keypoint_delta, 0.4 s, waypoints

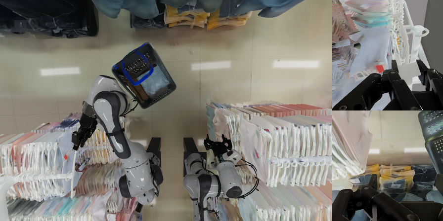R 258 907 -275, -2 88 47, -100 -2 -1, 87. L -421 650 -254, -46 4 -89, -8 -100 -1, 33. Camera 1901, -4 99 -14, 100 4 0

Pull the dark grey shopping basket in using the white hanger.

R500500500505500500496500500 L491507499502533500497468500
